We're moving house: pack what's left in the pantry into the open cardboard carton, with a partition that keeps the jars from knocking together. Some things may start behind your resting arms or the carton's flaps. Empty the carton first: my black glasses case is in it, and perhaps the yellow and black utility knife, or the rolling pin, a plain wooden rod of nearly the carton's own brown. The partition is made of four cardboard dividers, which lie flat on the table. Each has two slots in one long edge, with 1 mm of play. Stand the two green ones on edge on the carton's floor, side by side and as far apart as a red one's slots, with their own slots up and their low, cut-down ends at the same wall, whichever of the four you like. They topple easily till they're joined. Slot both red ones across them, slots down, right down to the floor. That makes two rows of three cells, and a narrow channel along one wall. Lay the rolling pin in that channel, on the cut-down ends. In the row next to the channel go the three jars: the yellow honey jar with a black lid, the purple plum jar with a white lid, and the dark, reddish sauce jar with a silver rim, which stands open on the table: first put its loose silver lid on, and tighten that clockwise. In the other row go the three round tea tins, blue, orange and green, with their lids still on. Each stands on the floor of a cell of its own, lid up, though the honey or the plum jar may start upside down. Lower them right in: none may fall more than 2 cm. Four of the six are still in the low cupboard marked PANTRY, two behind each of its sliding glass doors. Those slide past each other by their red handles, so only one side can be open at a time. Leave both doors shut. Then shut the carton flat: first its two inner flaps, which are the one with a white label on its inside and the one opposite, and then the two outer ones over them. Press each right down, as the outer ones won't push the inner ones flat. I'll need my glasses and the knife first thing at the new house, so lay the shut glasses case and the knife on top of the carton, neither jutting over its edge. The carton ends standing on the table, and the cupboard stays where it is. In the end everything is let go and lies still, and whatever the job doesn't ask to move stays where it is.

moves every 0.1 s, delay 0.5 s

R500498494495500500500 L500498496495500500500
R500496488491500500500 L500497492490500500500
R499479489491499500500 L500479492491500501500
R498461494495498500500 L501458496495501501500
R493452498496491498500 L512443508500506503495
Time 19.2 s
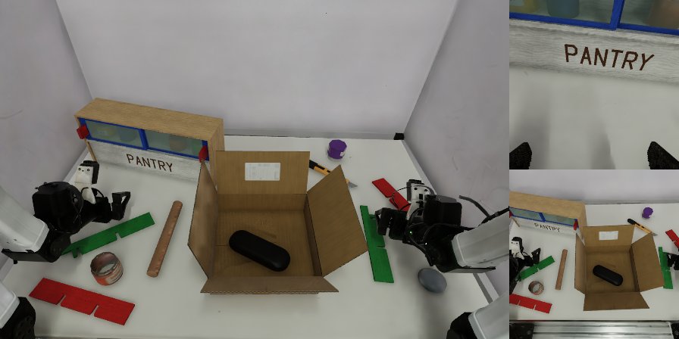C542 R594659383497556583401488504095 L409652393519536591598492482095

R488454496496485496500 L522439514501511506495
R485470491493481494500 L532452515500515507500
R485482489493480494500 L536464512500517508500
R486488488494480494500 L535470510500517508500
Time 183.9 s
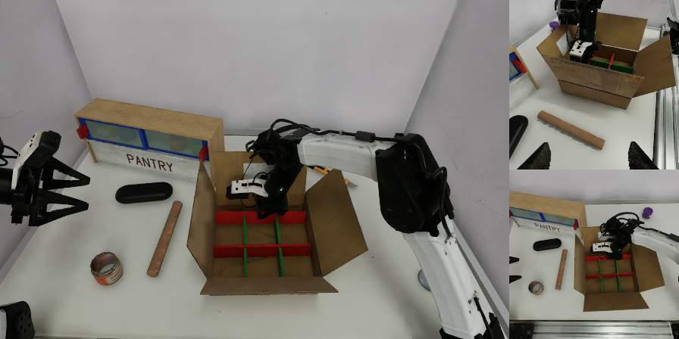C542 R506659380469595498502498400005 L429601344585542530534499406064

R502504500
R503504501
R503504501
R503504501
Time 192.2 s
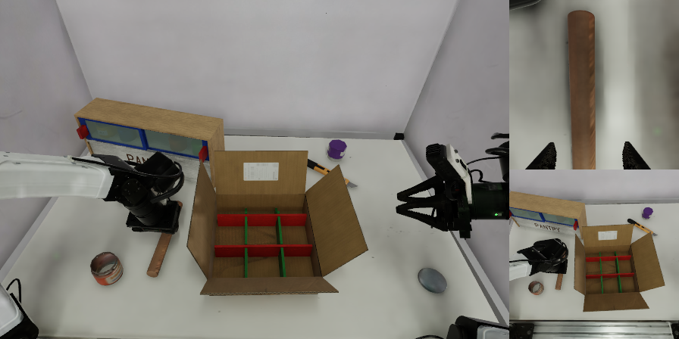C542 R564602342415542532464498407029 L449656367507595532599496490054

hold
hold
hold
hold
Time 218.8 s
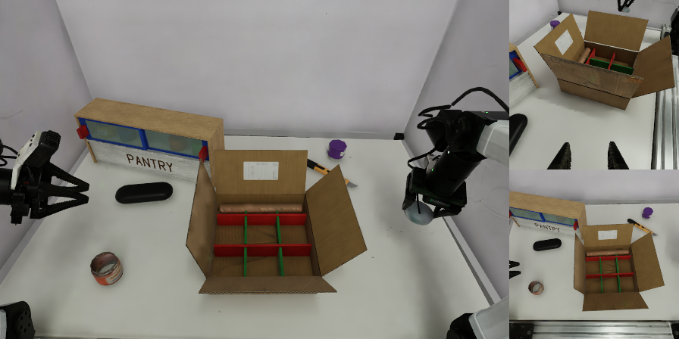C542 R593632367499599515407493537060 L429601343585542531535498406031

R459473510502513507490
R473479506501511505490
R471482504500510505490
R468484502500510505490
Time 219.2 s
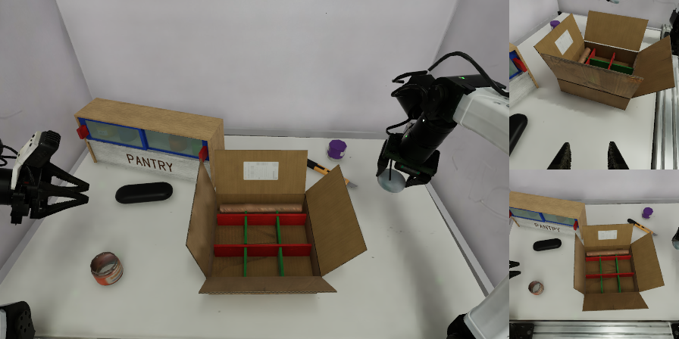C542 R577619378494597523411484542060 L429601343585542531535498406031

R459483503500509506490
R467485502500508505490
R468489499498508504490
R467493496497509504490
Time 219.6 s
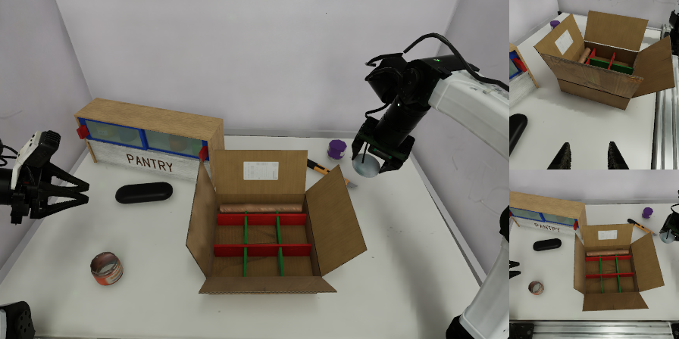C542 R564614382490596525415479548060 L429601343585542531535498406031

R458494494496508504490
R466495494497507503490
R468498492496507502490
R470501490495508502490
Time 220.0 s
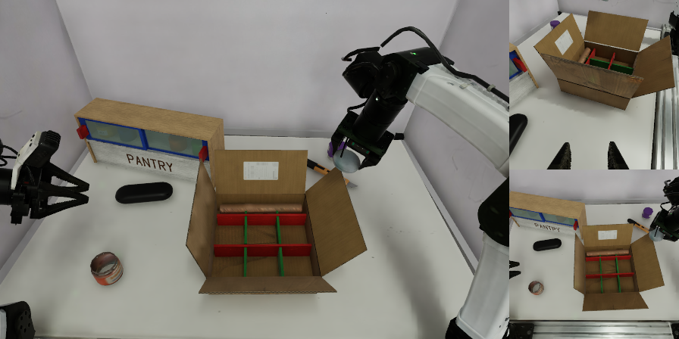C542 R552612383487596524418476552060 L429601343585542531535498406031

R463502488495508502490
R469501490496507502490
R470504487496507501490
R471505486495508500490
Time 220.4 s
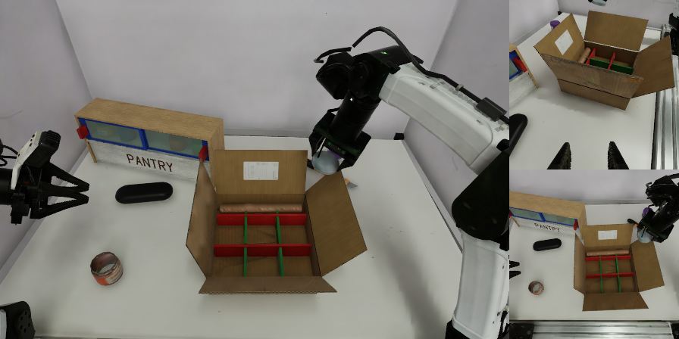C542 R541613382486597521420477555060 L429601343585542531535498406031

R466507483495508500490
R472504486496507500490
R474509483495507499490
R475508483495508499490
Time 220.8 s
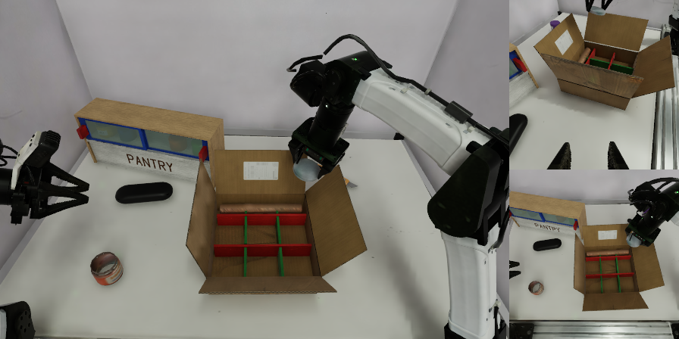C542 R531617380487598516422480559060 L429601343585542531535498406031

R470510481495508499490
R475508482496506499490
R476511480496506498490
R477512480496507498490
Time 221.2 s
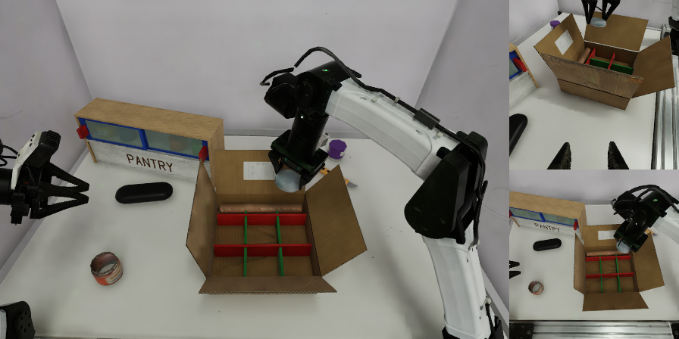C542 R521622375489599511423484562060 L429601343585542531535498406031

R474513479496507499490
R471519477496506498490
R471522476496506498490
R475516482498506499490
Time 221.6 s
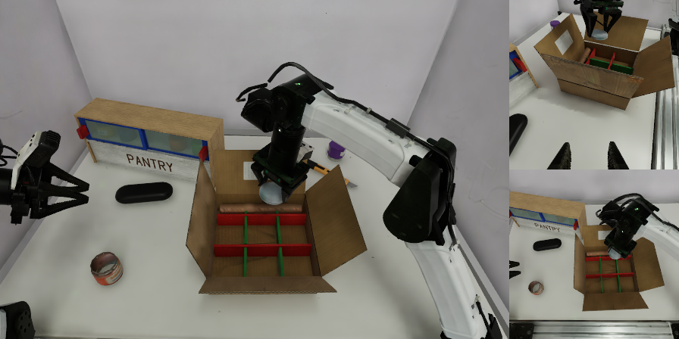C542 R512628370492599506425490565060 L429601343585542531535498406031

R476518486499505501490
R476519490500504502490
R481514493501504503490
R487520495500503502490
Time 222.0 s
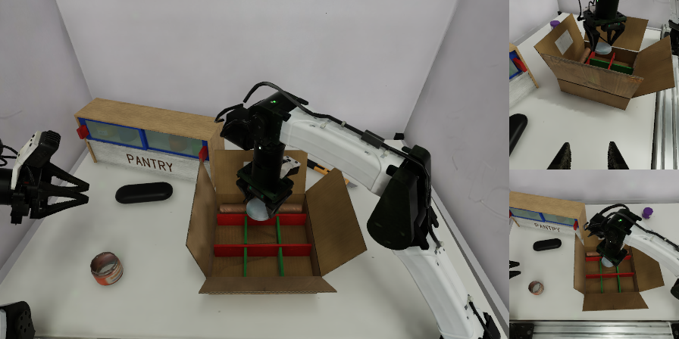C542 R505635365495600502426495567060 L429601343585542531535498406031

R492523496
R494518499500502502490
R494511500501502503490
R494505500502502504490
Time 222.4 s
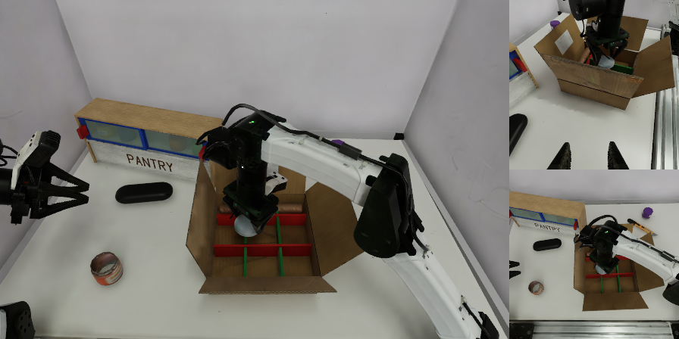C542 R499642360497600501427497568060 L429601343585542531535498406031

R495502499501502503490
R496498498501502503490
R495493499502502503490
R498495497501502502490
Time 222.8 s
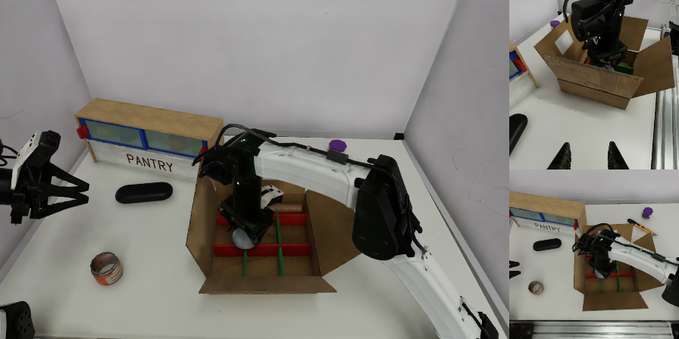C542 R498652359499600499427500568060 L429601343585542531535498406031

R499494496
R500494496500502501490
R500494496
R500494496
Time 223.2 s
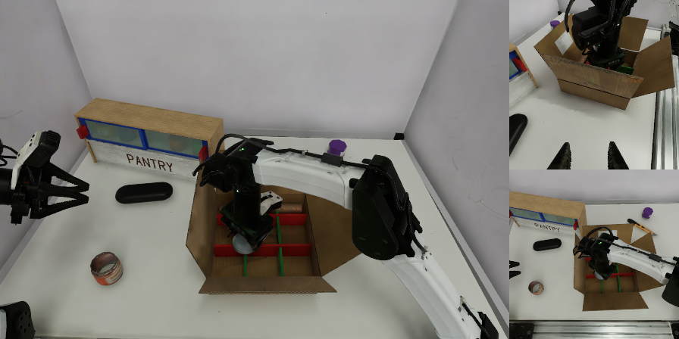C542 R498657359500600499427500568060 L429601343585542531535498406031

R500494496
R500494496
R500494496
R500494496
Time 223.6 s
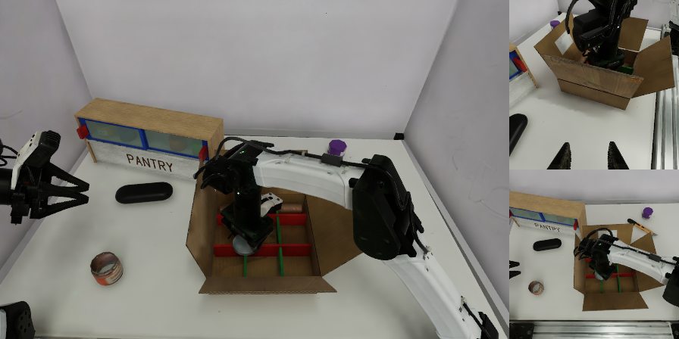C542 R498657359499600499427500568060 L429601343585542531535498406031

R500494496
R499494497
R499494497
R499494497
R500494498
R500494499
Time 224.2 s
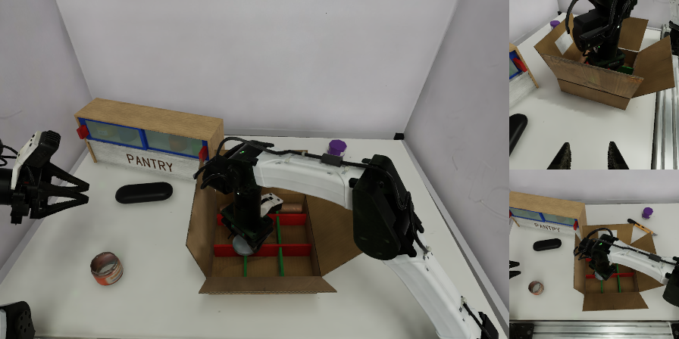C542 R498657359499600499428500569060 L429601343585542531535498406031

R501495501
R501496503
R500497503
R500498503
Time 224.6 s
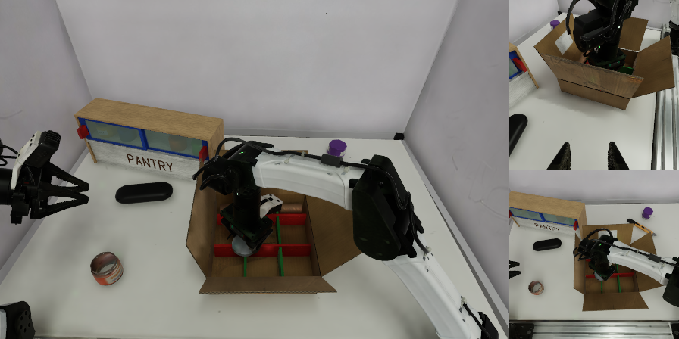C542 R498657358499600499428500570060 L429601343585542531535498406031

R500499503
R500499503
R500499503
R500499503
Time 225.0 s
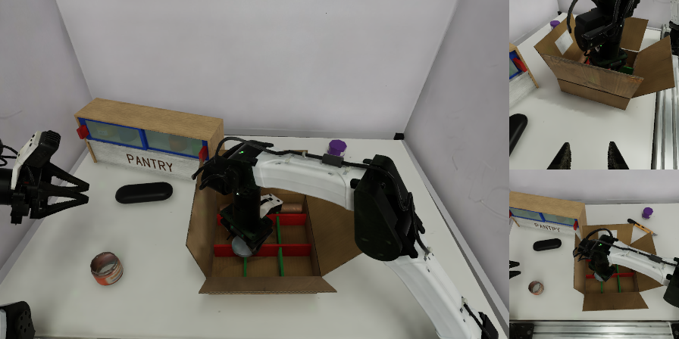C542 R498656357499600499428500570060 L429601343585542531535498406031

R499499503
R499499502
R499499502
R499499502
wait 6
R500501500500500500518
R500501500500500500518
R500501500500500500518
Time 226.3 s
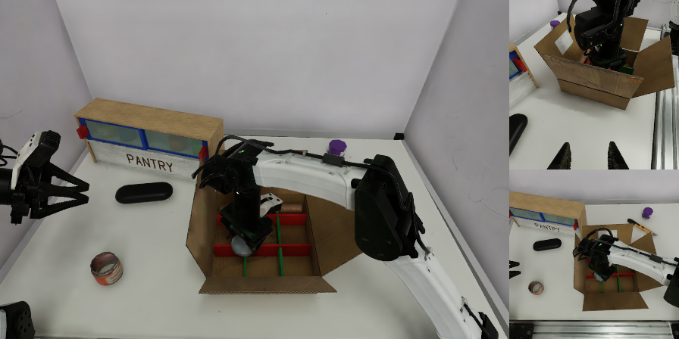C542 R498656357499600499428500570060 L429601343585542531535498406031

hold
hold
hold
hold
R505490497499500499500 L501500507493499504540
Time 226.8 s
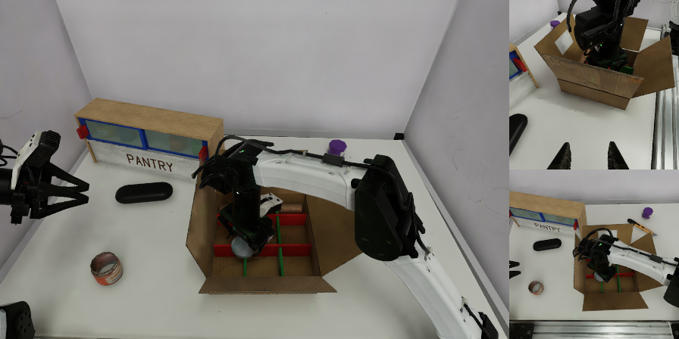C542 R498656357499600499428500570077 L429601343585542531535498406031

R509479494498500497500 L503499514486498508540
R512467492 L509495524481498513537
R514458490499499499500 L513493531478497516512
R519458489498496500500 L518495534479495517508
R521458489497492501500 L520496533481493518500
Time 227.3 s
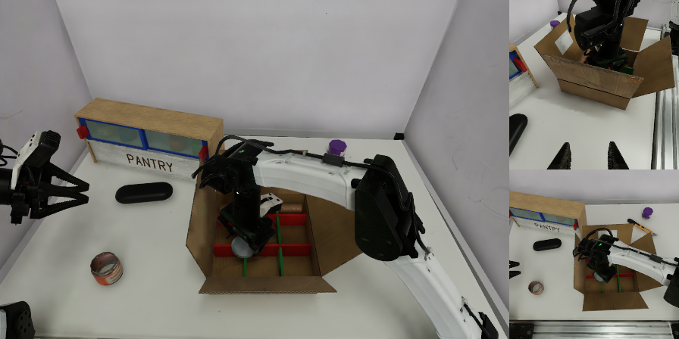C542 R498656357499600499428500570078 L429601343585543531535498406038

R518467491496491501500 L516499526484492516500
R519472495495488504500 L519501525487491515500
R520476498494485506500 L522503524488490514500
R521477499494484507500 L526502523489491514500
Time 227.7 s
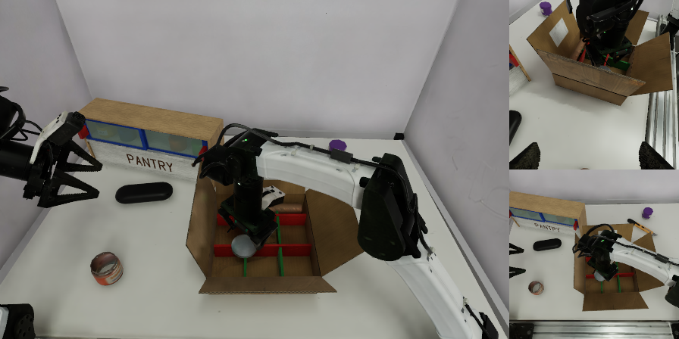C542 R500646356498600499428499569078 L434597352580557519531487406081

R524478499494482508500 L531503522491491513500
R523482497495481508500 L532505521492490513500
R522486496495481508500 L531507518493490512500
R520488496496481509500 L533508516494490512500
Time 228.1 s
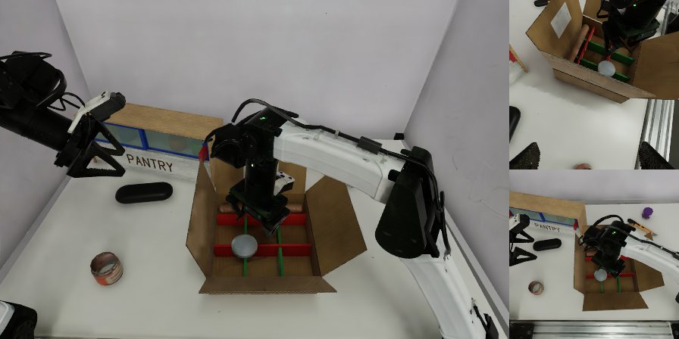C542 R504635356493600498422496563078 L443596360571569513536480409082

R519488497496481510500 L534510515495490512500
R518490497497481510500 L533511512496490511500
R516490498498481511500 L534513509497490511500
R516491497499481512500 L533515506497490511500
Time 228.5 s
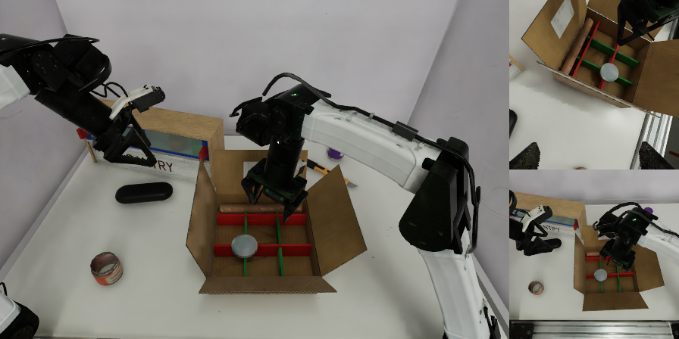C542 R512626358485599496415490552078 L456596366563578508540477411082

R514491497500481512500 L532514506498490510500
R513491498502482513500 L532518503498490510500
R511490499503482513500 L531521501498489510500
R510492498503482513500 L529521499498490510500
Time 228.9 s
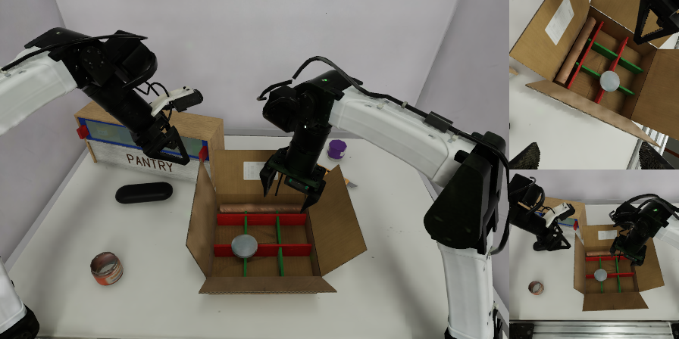C542 R519620359477597492410482540078 L469599369555583507546477414082

R510492499504482513500 L529523497498490511500
R510493498505482514500 L527526496498489511500
R509494498505483513500 L524527495498489512500
R508493498507483514500 L519532492498489513500
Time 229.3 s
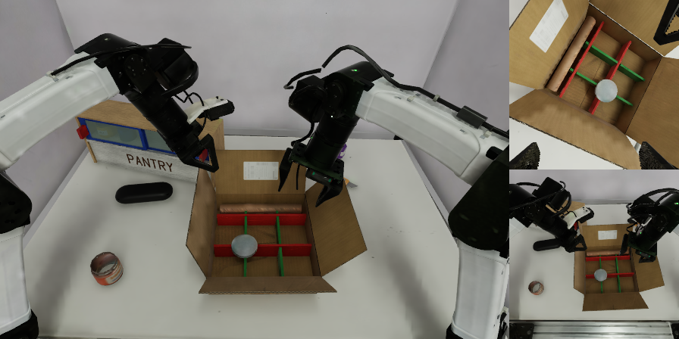C542 R526616359469595490408473527078 L481605368547588506551478417082

R508492499508483514500 L516534491499490514500
R507494498507483514500 L512534490499490514500
R508493498509483514500 L507537491499490515500
R508494498510483515500 L503539492499490516500
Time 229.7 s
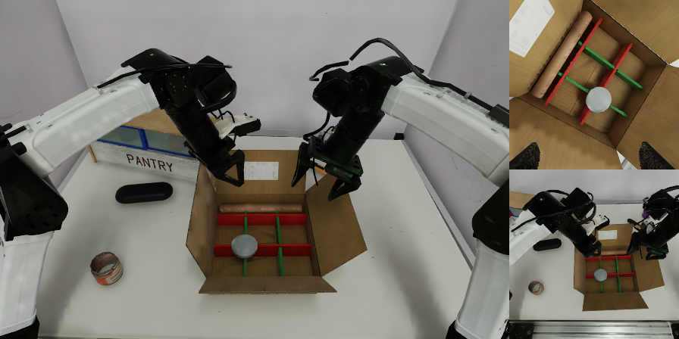C542 R532612359462592490408463513078 L492613365538592505557480420082

R506496497509484513500 L498534495499491515500
R507494497511483514500 L495536496500491516500
R508493497513482515500 L493537496500491516500
R511494495515481516500 L493538497501493514500
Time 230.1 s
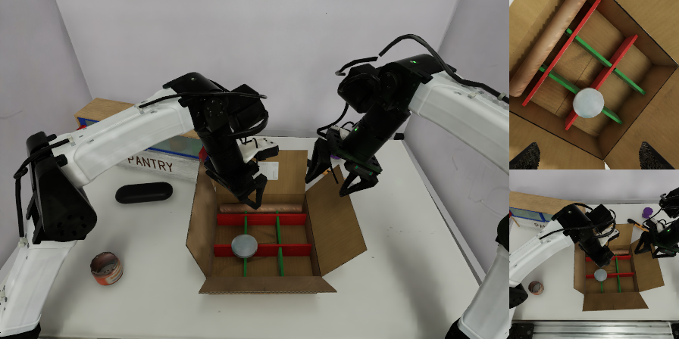C542 R537608358454588493412453499078 L499623360526596502563485424082

R512493495518480517500 L494539498501494512500
R510492494520480516500 L491539499501496510500
R509493494521480516500 L489539501501497509500
R508494494521481515500 L491529503502498506500
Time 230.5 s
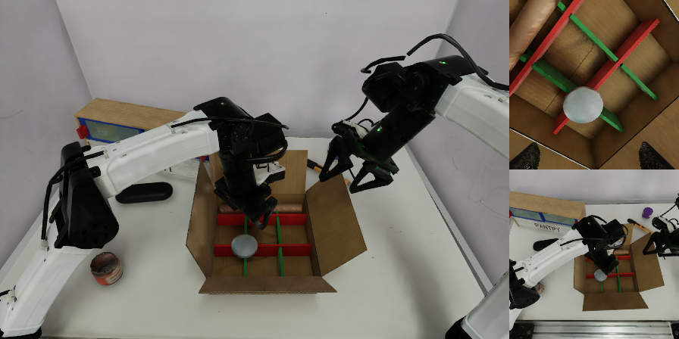C542 R542606357447585495416447486078 L501634357515599500569490428082

R508496494522481515500 L495516505503499503500
R506496494523482514500 L498506506504499502500
R506496494524482514500 L498502505504499502500
R505496494524483513500 L496502504503499502500
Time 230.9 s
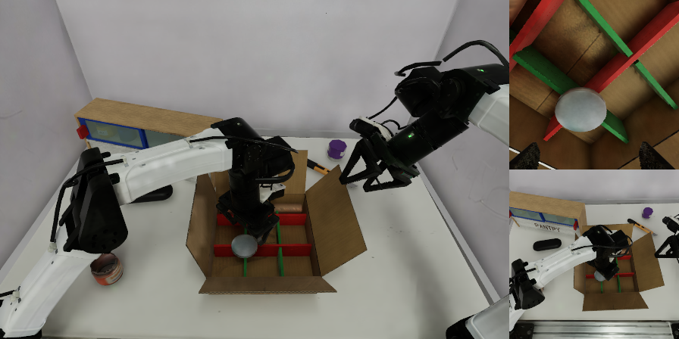C542 R550603354438578502427442463078 L499646354503600497572496431082

R505496495525483513500 L496502504503499502500
R503498495525484512500 L496502503502499502500
R503498494526484511500 L496501502
R502498494526485510500 L497500501
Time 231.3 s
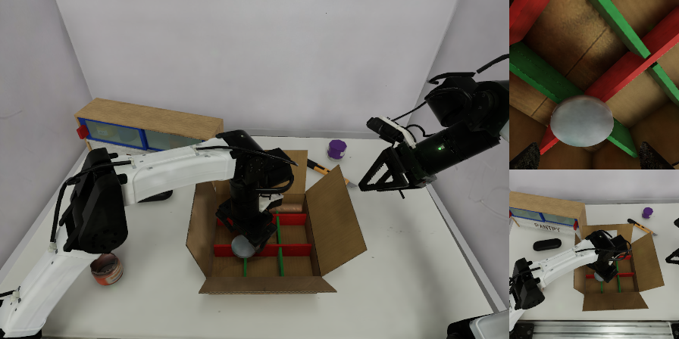C542 R555602351431572508436445446078 L499649354502600497572496431082

R503498495527486510500 L498500500
R502499495527487510500
R502500496526488509500
R498499498520490508500
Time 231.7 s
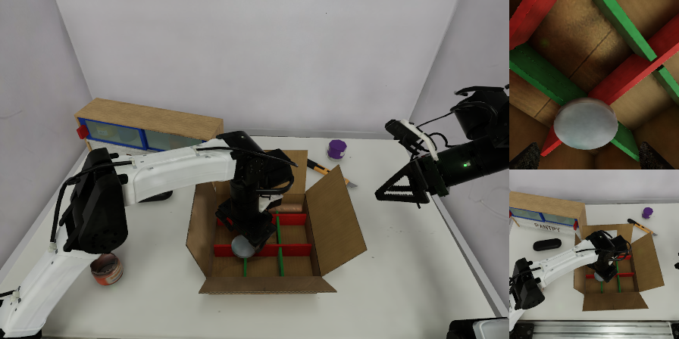C542 R559601348426565515447456428078 L498650355501600499573499431082

R497498499518491507500
R498499500516492507500
R499500500514493507500
R500502500512495507500
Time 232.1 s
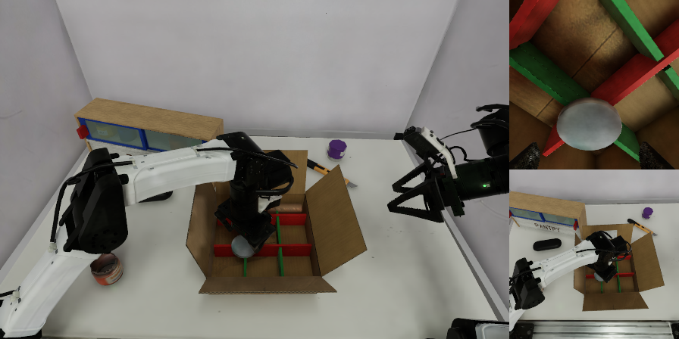C542 R563601345422558524455473415078 L498650355500600500573500432082

R499502500510495507500
R499503500508496507500
R498501502505496507500
R496500503503496507500
